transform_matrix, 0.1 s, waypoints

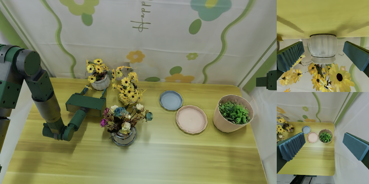R 386 -363 403, 56 2 -83, 4 -100 0, 86. L 573 217 34, 93 -12 -35, 13 99 1, 86. Camera 64 -17 818, 55 3 -84, 6 -100 0
right matrix: 0.828 0.036 0.559 0.386 0.030 -0.999 0.020 -0.363 0.560 0.000 -0.829 0.403; gripper: 0.086
left matrix: -0.350 0.135 0.927 0.573 0.053 0.991 -0.124 0.217 -0.935 0.006 -0.354 0.034; gripper: 0.086

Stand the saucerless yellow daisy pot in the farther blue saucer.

right matrix: 0.828 0.037 0.559 0.386 0.030 -0.999 0.020 -0.363 0.559 0.000 -0.829 0.403
left matrix: -0.340 0.145 0.929 0.586 0.054 0.989 -0.134 0.215 -0.939 0.005 -0.345 0.035
